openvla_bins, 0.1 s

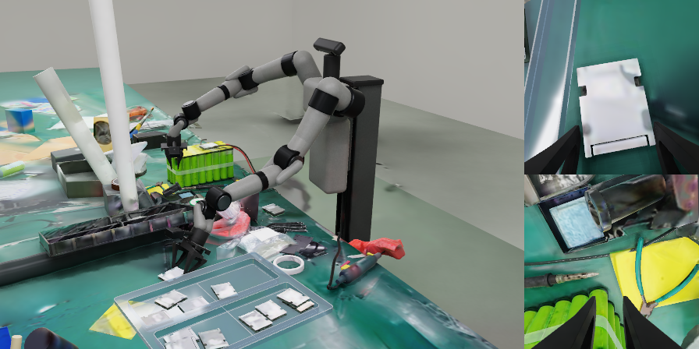R -353 -32 2124, -3 94 35, -98 4 -19, 22. L -245 285 1586, -46 88 -12, -66 -25 71, 60. Camera 828, 0 -94 -34

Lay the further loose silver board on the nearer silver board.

128 128 128 128 128 128 66 128 128 128 128 128 128 115
